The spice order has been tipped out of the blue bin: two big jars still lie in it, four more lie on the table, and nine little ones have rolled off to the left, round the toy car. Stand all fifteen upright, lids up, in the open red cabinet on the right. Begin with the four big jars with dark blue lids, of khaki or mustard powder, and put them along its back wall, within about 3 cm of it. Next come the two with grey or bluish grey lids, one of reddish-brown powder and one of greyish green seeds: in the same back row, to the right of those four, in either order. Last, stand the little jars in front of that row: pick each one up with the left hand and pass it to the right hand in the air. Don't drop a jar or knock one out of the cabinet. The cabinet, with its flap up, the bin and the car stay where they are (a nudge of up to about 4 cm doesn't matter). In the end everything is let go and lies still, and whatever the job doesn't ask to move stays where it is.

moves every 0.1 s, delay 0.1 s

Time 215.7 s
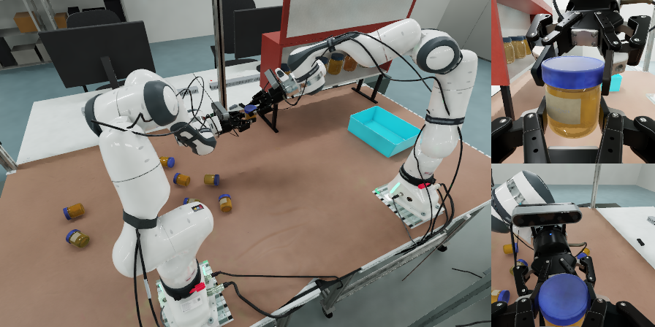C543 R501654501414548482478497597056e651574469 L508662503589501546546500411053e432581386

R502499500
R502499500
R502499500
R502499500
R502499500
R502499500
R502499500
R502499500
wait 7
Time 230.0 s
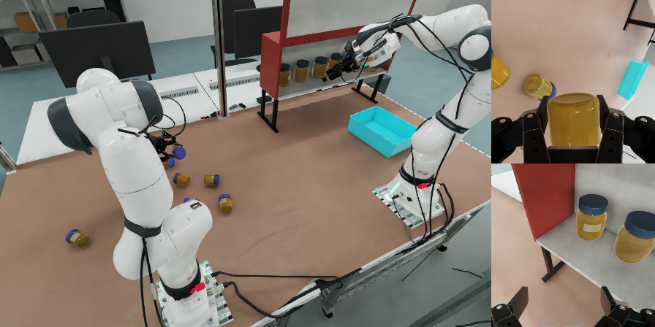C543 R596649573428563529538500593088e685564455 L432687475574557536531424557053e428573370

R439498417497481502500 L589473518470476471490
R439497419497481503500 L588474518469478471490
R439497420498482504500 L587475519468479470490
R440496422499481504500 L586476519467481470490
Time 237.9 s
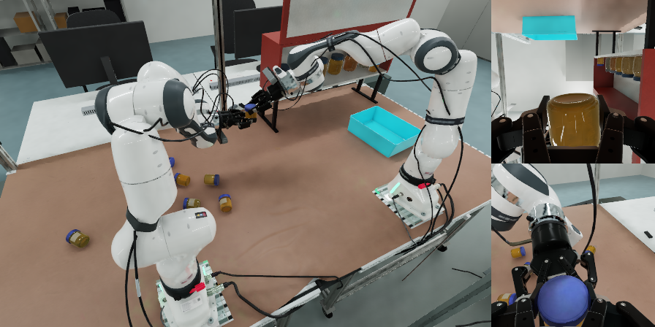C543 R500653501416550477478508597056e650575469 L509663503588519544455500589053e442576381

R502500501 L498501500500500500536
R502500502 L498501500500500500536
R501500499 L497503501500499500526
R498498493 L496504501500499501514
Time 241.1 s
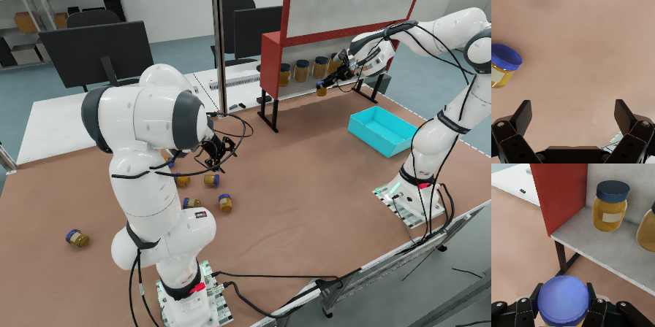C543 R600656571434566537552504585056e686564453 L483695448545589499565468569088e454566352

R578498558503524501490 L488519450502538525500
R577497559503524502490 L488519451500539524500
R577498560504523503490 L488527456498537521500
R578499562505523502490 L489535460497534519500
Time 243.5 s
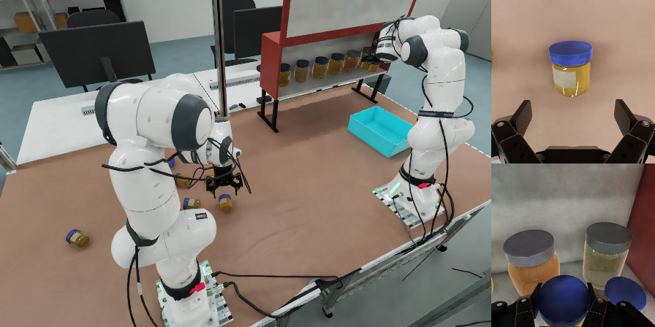C543 R690657661480547586598501522056e677585505 L478715426503598482599500516088e456566356

R501504508
R500506506
R499506505
R499504503
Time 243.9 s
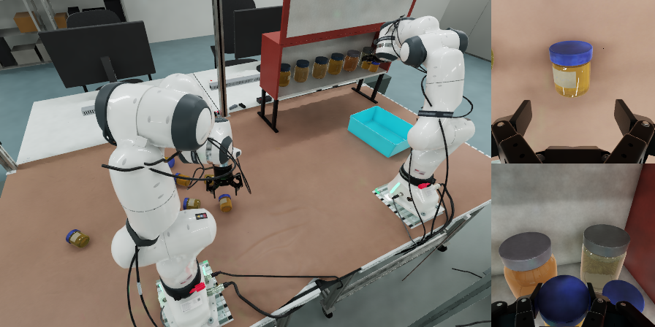C543 R690658663481547586598500521056e677586506 L478715426503598481599500516088e456566356

hold
hold
R501497499
R501497498
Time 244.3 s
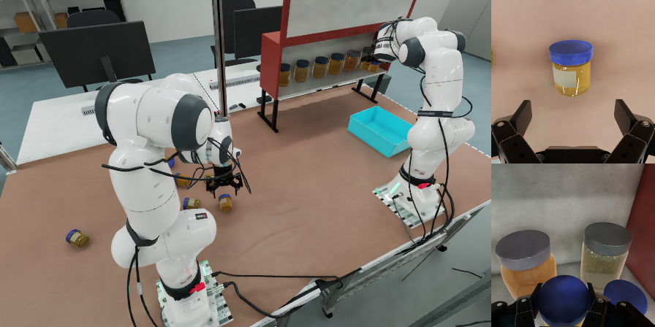C543 R690659664482547586598500521056e676587507 L478715426503598481599500516088e456566356

R500498498
R499499497
R499499497
R498499497
R498499497
R499499497
R499499497
R499499497
R499499497
R499499497
R499500497
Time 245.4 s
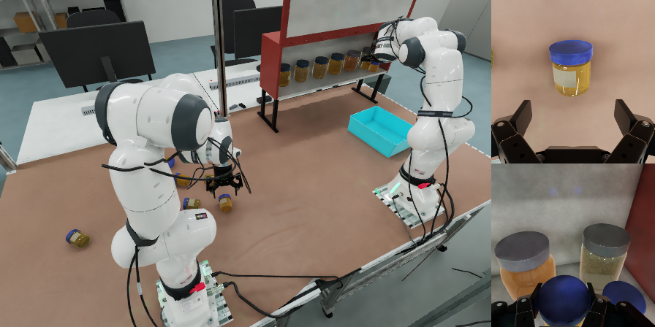C543 R690658664482547586598500521056e677587507 L478715426503598481599500516088e456566356

R499500497
R499501498
hold
hold
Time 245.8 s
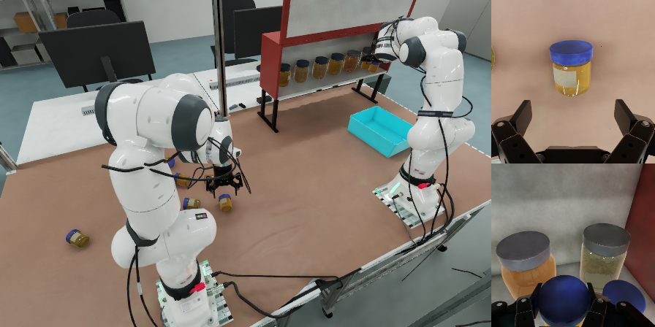C543 R690658663482547586598500521056e677587506 L478715426503598481599500516088e456566356

hold
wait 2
R500504502 L499512499
R500509504 L500524499
R500513505 L500538499
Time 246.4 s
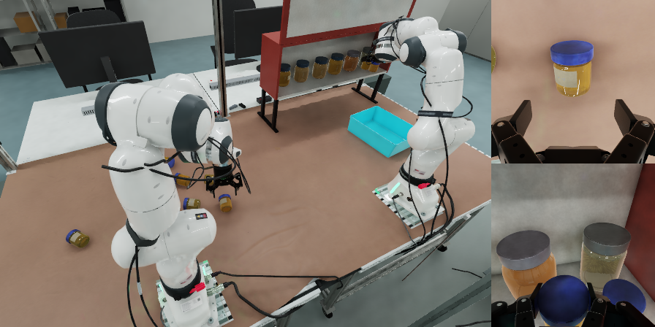C543 R690659663482547586598500521056e677587506 L477715426502598481599501515088e455567358

R500517506 L503550500
R500518507 L506552499499497497500
R501518508 L509549499498497496500
R502517508 L510538500498497496500
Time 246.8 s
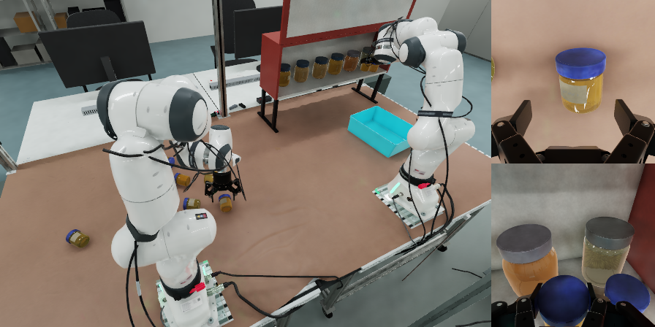C543 R690661662481548586598500521056e676587507 L475725426500598482599503514088e452569365

R502515508 L510526502499497497500
R502510509 L510516505500497498500
R503507509 L510509506501498498500
R503504509 L509506506502498498500
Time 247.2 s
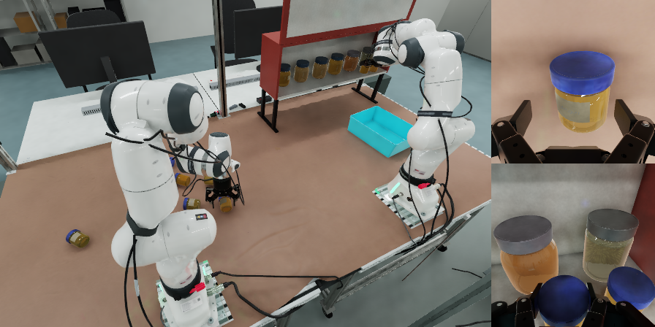C543 R689665662481549585598500522056e676588507 L475731425501598480599502515088e449572373

R503504509 L508506505502498498500
R503504509 L508507504
R503504509 L507506503
R503503509502501501514 L507507502500498499460
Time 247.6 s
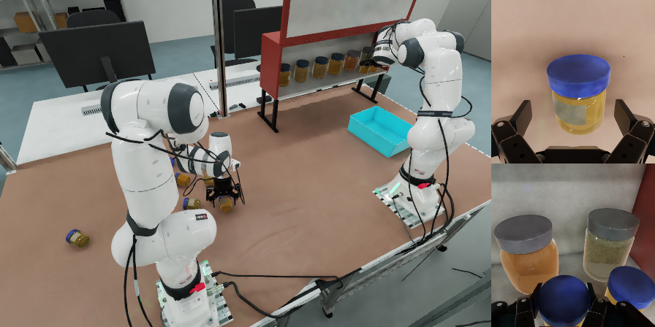C543 R689665662481548585598500522056e676588508 L476731426502598481599501515088e449572373

R503502509501501501514 L505506500500499499460
R504498503501501500514 L504504500499499499460
R504495496501500500510 L502502501500500499460
R505490482 L501498502500500500460
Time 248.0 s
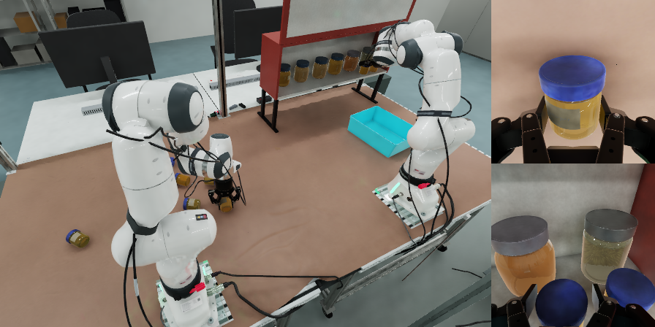C543 R690665664481547586598500521070e677589508 L478733426503598481599500516053e449573375

R506486470 L500497501500500500460
R494481451498497500519 L500487501500500500460
R481479435496494499519 L500478500500500500460
R458482421493489498518 L501460505501501498490
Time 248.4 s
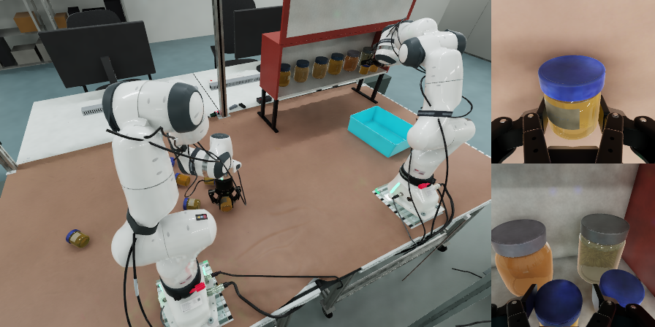C543 R692662661482546587598499521077e677586505 L478733426503598481599500517053e449572374

R438487412491484496505 L500444508502504497490
R424494408490480495500 L502431525509511491490
R420499407489480496500 L504424540515516486490
R422501409489480496500 L508424551520520481490
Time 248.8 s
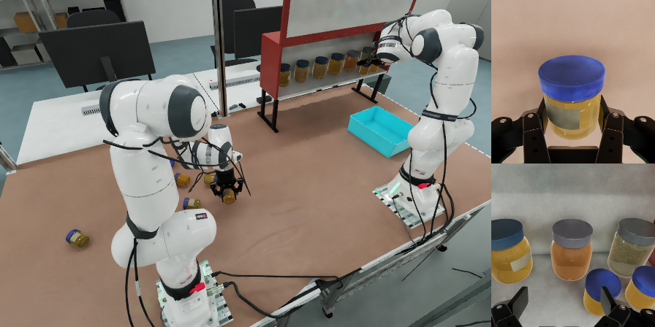C543 R673657642469551580593496538088e678575490 L482719434513598487599489511053e452569365

R425502411490480496500 L512426555523522479490
R427501412491480496500 L515432556524523478490
R428500413492479496500 L518437556525524477490
R429499413493479497500 L521441555526524477490
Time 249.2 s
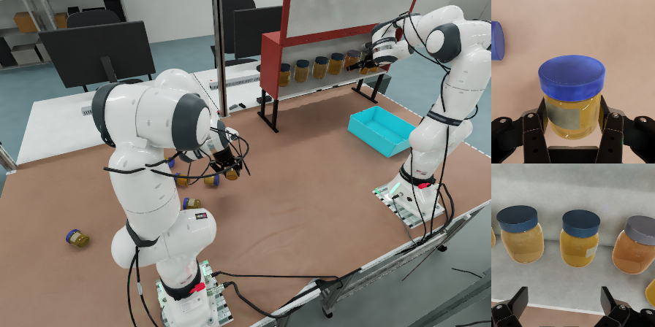C543 R652656625458557571584496554088e679569478 L486702450530595504595470489053e455566355

R429498413493479498500 L525443555528524476490
R430497413494479498500 L526445554530524477490
R431497414494479498500 L527449553532523477490
R432496415495478498500 L525454553534521478490
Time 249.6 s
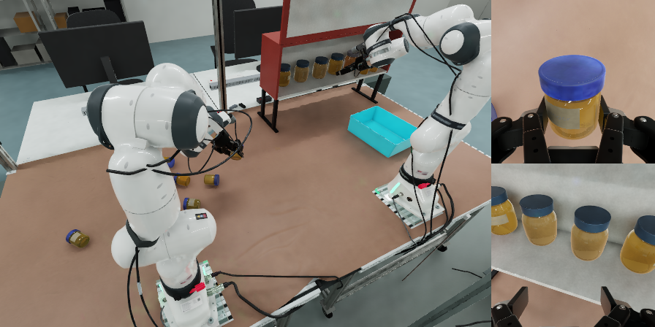C543 R629654606445560558571497570088e682566467 L491687466553582519581458459053e454566356

R434496415495478498500 L522459553535520479490
R435496416496479498500 L518464552537518480490
R437496417496479498500 L514466552539517481490
R437496417496479499500 L511467552542514482490
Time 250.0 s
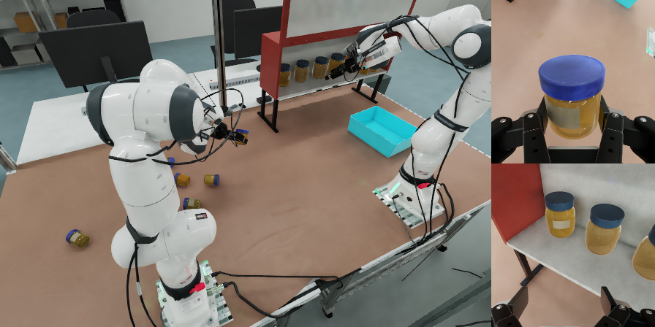C543 R606652586433561543553499585088e683565459 L497678479572562531562462431053e450568363

R439496418497479499500 L508467553544512483490
R441496418497480499500 L513466554542508485490
R442497419498480499500 L519464554539506486490
R443497419498480500500 L525464547530503490490
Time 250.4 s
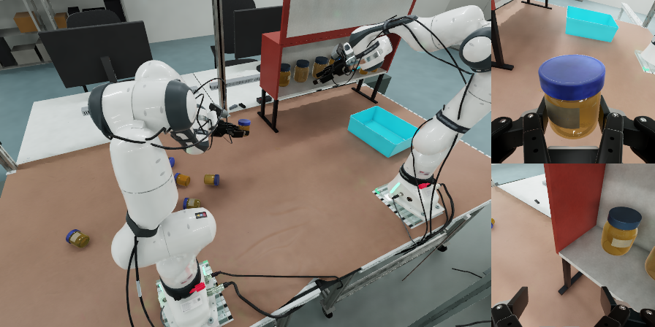C543 R581648564423559524531502595088e683564454 L501672493585533541547486413053e444573374

R443496419499480500500 L528464541522501492490
R443495421499480502500 L522469528514500495490
R442492423500480503500 L516472518510500496490
R441491426501480505500 L508477511508499498490
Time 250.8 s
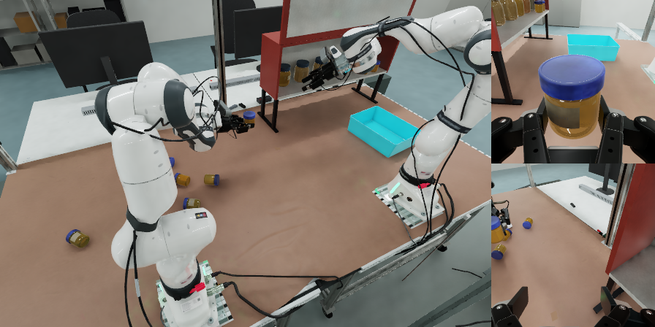C543 R561646542419558507511503599088e682564453 L507668501588523542544495410053e442576381

R440493428501480505500 L503480509507499498490
R437497432501482506500 L502481508507498498490
R434501435500483506500 L502482507507498498490
R434505442500485505500 L502484505506499498490
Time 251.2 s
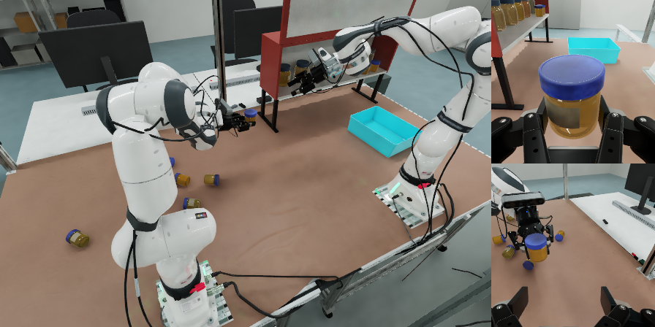C543 R545641523415552493493501600088e680565453 L508667502587522543545497411053e443577382

R436507448500487504500 L502488502504500499490
R445509461500491502500 L500492500
R453510471500494501500 L499495499
R471510484 L498497498
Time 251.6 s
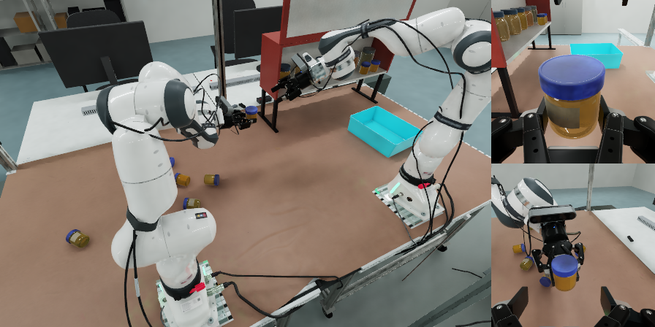C543 R525641507413546481478501598088e671566458 L509664504588519544545500411053e443577381

R485509492 L498498497
R495508496 L498499497
R500507497 L499500497
R502506496 L500501497
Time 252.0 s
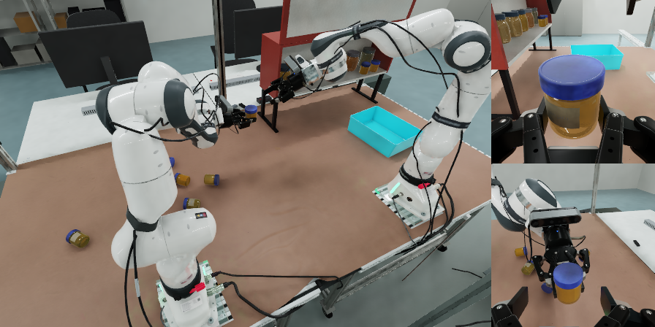C543 R520641506413546480477501597088e667567460 L508663504587519545545501411053e443576381

R502506495 L500501496
R502506495 L500502496
R503506496 L500501497
R503505498 L500501498
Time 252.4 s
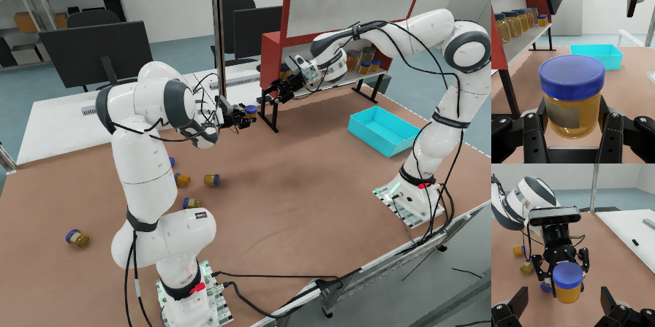C543 R520642505414547480478500598088e667567460 L508663504587519545545500411053e443576381

R503502499
R502500500
hold
R501498500
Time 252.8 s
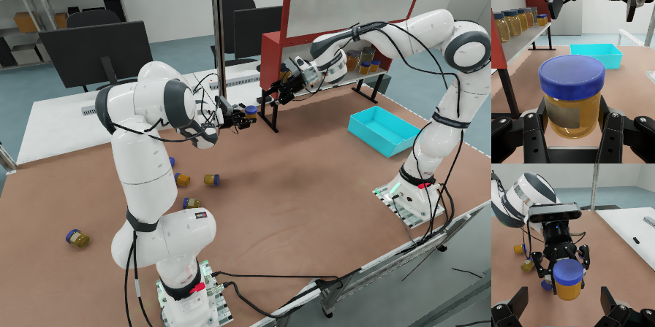C543 R520643505414547480478500598088e667567460 L508663503587519544545500411053e443576381

R501498500
R501498500
R501498500
R501498500
R501498500
R501498500
R501498500
R501498500
R501498500
R501498500
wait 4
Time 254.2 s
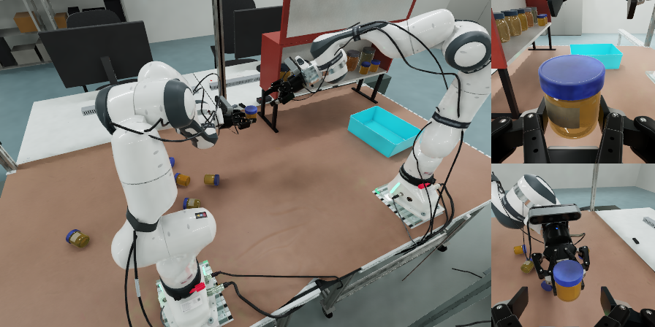C543 R520643505414547481478500598088e667567460 L508663503587519544545500411053e443576381

hold
R492511498
R484521497500500499500
R469530494
R455538493501499498500
R446534493
R441528495
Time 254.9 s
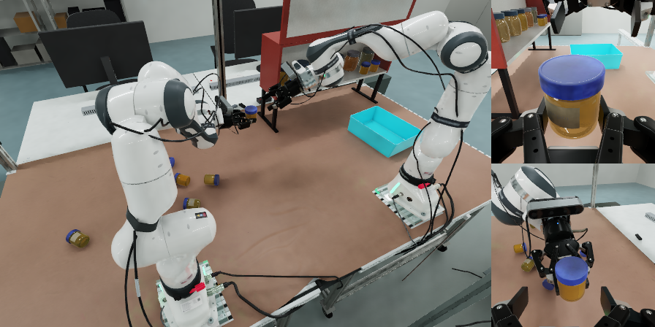C543 R515649502415549480479502598088e662569463 L508663503587519544545500411053e443576381

R448519498
R456512500
R469507502
R478505503
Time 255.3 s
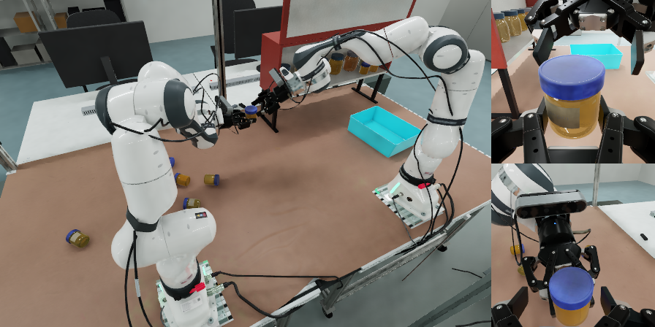C543 R504653500415549480478503598088e654572467 L508663503587519544545500411053e443576381

R485505503
R488505503
R489506502
R489507502
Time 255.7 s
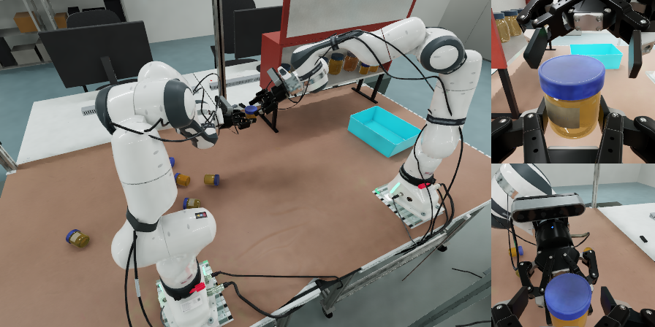C543 R503653501415548480479503598088e653573467 L508663503587519544545500411053e443576381

R490507502502499499460
R493507501502499499460
R497505502502499499460
R501502502501499499460
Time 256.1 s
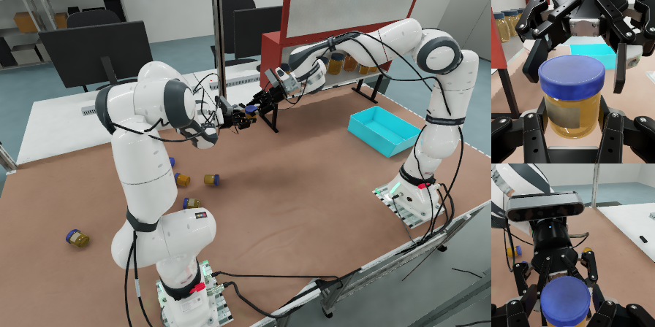C543 R501654501415548480479502598063e651574468 L508663503587519545545500411053e443576381

R503500500501499500460
R505500500501500500460
R505500500501500500460
R505500500
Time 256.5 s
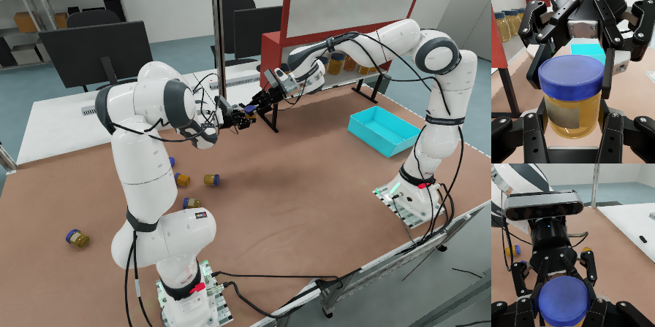C543 R500654501415549481478501598056e650575469 L508663503587519545545500411053e443576381

R505500500
R505500500
R505500500
R505500500
R505500500
R505500500
R505500500
R505500500
R504500500
R504500500
R503500500
R502500501
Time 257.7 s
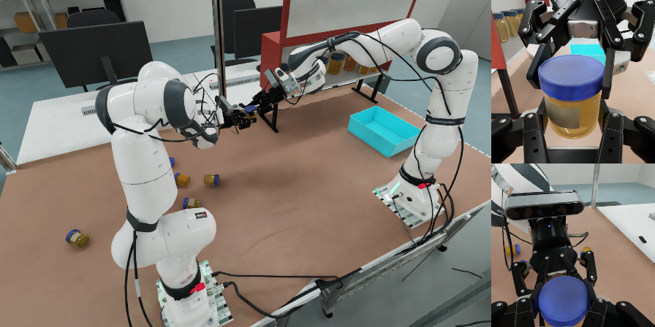C543 R501654501415549481478500598056e651574468 L509663503588519544545500411053e443576381

L498500501
L497500501
L497500501
L497500501499499500536
L497500501499499500536
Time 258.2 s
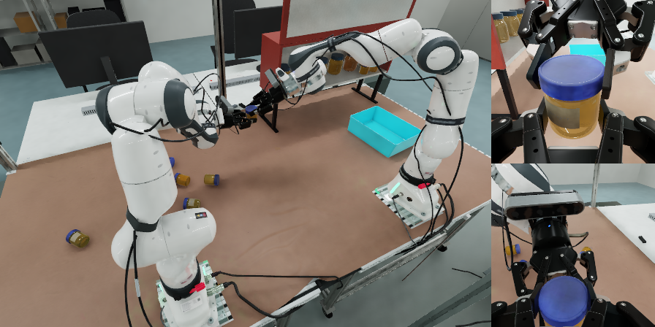C543 R501654501415549481478500598056e651574468 L509663503588519544545500411053e443576381

L497500501499499500536
R499498500 L498501500500500500527
R495492497 L499504498500500501515
R493490495 L499504497
